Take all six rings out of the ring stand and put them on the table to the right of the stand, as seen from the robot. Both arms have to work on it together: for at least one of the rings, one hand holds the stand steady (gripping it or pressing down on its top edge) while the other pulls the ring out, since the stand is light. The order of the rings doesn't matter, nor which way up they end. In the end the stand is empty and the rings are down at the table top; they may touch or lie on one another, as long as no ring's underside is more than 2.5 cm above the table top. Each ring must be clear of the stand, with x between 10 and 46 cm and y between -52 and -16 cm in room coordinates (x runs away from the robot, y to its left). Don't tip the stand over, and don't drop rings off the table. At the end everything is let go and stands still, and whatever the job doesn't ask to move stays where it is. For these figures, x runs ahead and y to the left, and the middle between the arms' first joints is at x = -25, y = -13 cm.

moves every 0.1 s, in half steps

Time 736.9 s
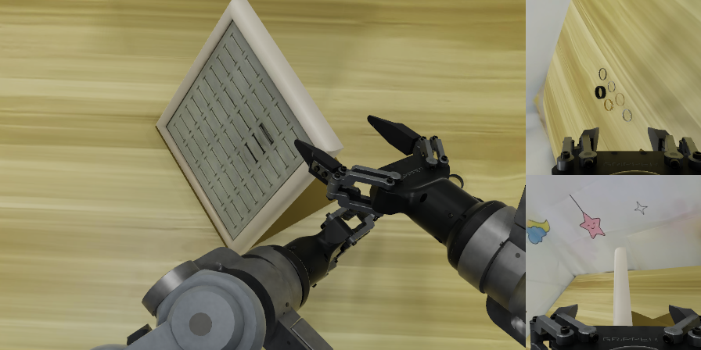C572 R517696328435537567574551543101e633676216 L534738315558564550451577459063e415697227

R521496475 L485478487500500500540
R519496475 L487478488500500500532
R516498480 L490482490500500500517
R512500487 L494486491500502498506
R510502488 L493490495
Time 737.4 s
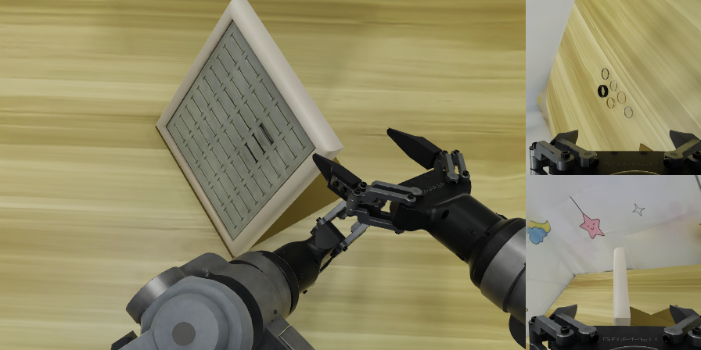C572 R521694324436537567575551543101e637669213 L531734313558564550451577459101e412695226

R510502488 L495492495
R510502488 L496492493
R510502488 L494492493
R510502488 L495492495
R508504490 L497494495
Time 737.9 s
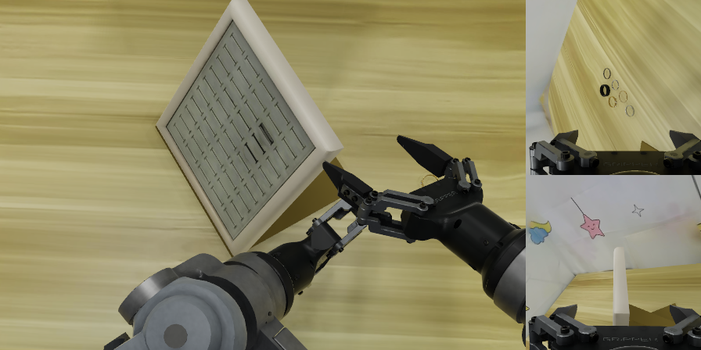C572 R523693322436537567575551543101e640665211 L530732313559564550451577459101e411695225

R503506493 L497496495
R501506496 L497498496
R502506498
R502506498
R502508498
R502506498
R502504500
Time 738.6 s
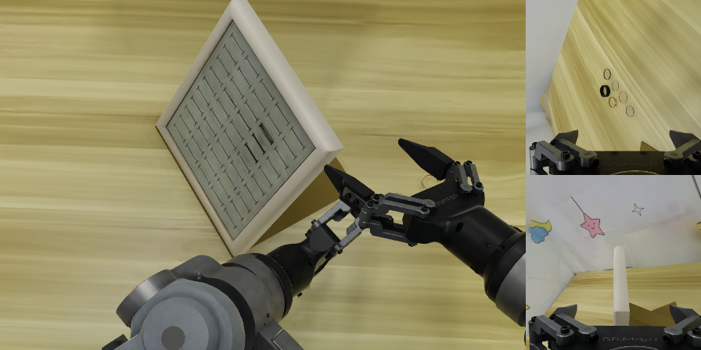C572 R523693321436538567575551543101e640665210 L530731312559564550451577459101e410694225

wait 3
Re486518482
Re468538466
Re458546458
Re454548457
Re447550454
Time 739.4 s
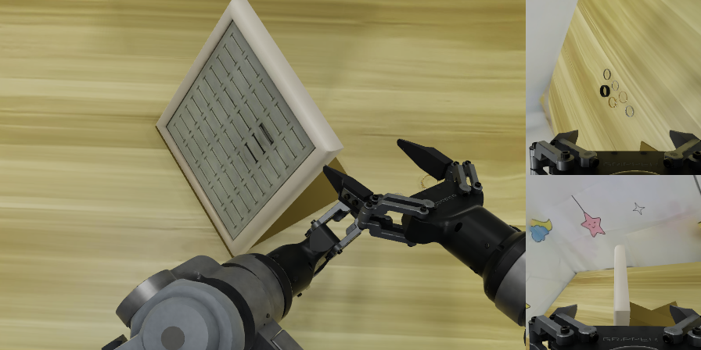C572 R523693321436538567574551543101e634671204 L530731312559564550451577459101e410694225

Re441552451
R504504501
R504504501
R504504499
R504502499
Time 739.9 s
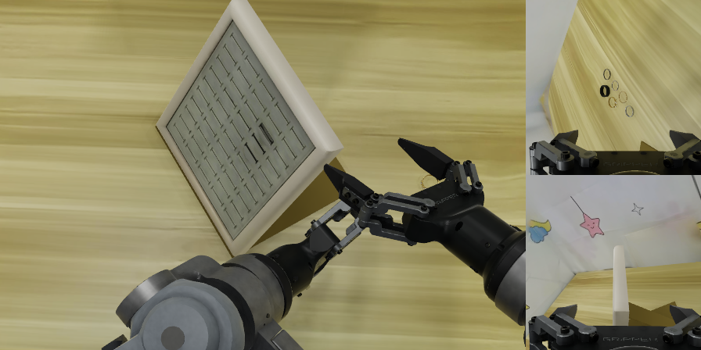C572 R523693321436538567575551543101e628676200 L530731312559564550451577459101e410694225

hold
hold
hold
hold
hold
